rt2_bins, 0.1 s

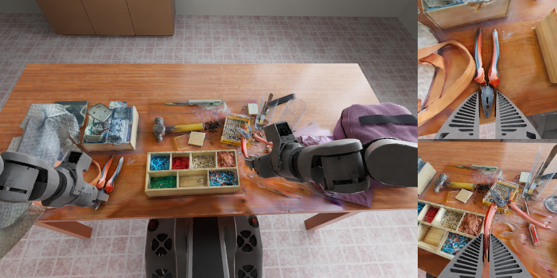R 490 -137 112, 44 25 -86, 28 -95 -14, 9. L 412 340 22, 18 -3 -98, -18 -98 0, 34. Camera 188 22 742, 52 -5 -85, -4 -100 3

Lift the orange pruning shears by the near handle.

0 136 138 133 132 122 137 255 128 128 128 128 128 128 181
